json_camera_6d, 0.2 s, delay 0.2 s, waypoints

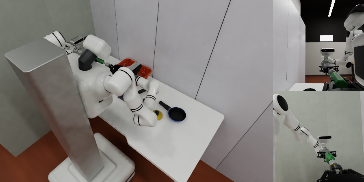R -164 -158 1140, -80 -45 40, 60 -56 57, 12. L -262 -213 1190, 79 36 -49, -61 57 -55, 28. Camera 1027, 0 -70 -72
{"right": {"position": [-0.164, -0.158, 1.140], "rotation": [0.032, -0.694, -0.720, 0.604, -0.561, 0.567], "gripper": 0.012}, "left": {"position": [-0.262, -0.213, 1.190], "rotation": [-0.086, -0.736, -0.672, -0.606, 0.574, -0.551], "gripper": 0.028}}

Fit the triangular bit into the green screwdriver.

{"right": {"position": [-0.166, -0.157, 1.139], "rotation": [0.031, -0.691, -0.722, 0.597, -0.567, 0.568], "gripper": 0.040}, "left": {"position": [-0.261, -0.212, 1.189], "rotation": [-0.090, -0.737, -0.670, -0.611, 0.572, -0.547], "gripper": 0.001}}
